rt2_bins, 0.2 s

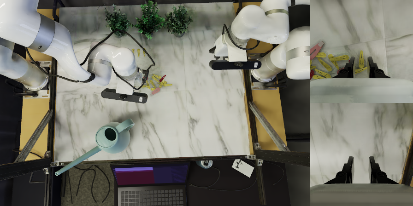R 31 -304 126, 0 0 -100, -1 -100 0, 25. L -53 82 54, 0 0 -100, 18 98 0, 22. Camera -310 -8 967, 17 -1 -98, -4 -100 0

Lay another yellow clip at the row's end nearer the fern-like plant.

0 128 128 128 128 128 128 186 128 128 128 128 128 128 189
